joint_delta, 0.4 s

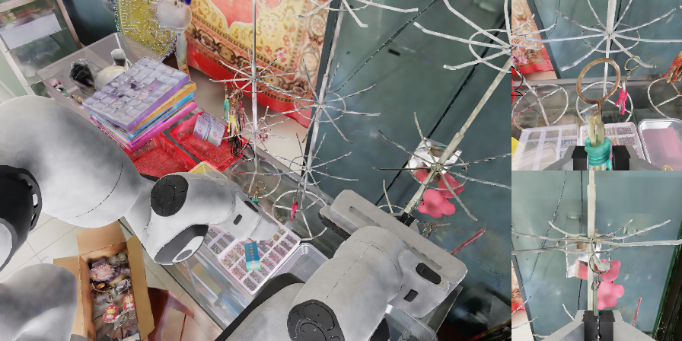R joints 124 48 -88 -137 42 190 61, 519 7 405, 94 -1 -34, -1 -100 1, 1. L joints -43 -1 46 -165 12 204 39, 463 293 215, 64 -6 -77, -7 -100 2, 17. Camera 147 -3 888, 46 42 -78, 68 -74 0

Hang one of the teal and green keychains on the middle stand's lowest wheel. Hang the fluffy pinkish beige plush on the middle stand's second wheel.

R534486473487498475486499 L410600428537267550512496
